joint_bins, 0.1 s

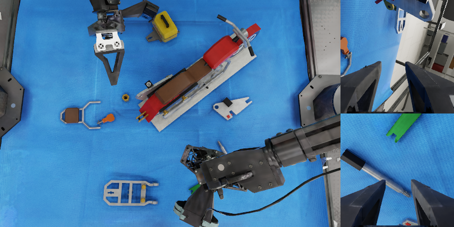R joints 22 21 13 4 69 -46, -146 -133 50, 4 -23 -97, 39 90 -20, 27. L joints 35 20 19 -54 91 36, 45 115 138, -88 -15 -45, -41 -22 88, 25. Camera -141 5 675, 19 -3 -98, 1 -100 4

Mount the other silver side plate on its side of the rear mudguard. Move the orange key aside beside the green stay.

121 122 137 131 125 95 112 123 125 125 139 129 144 99
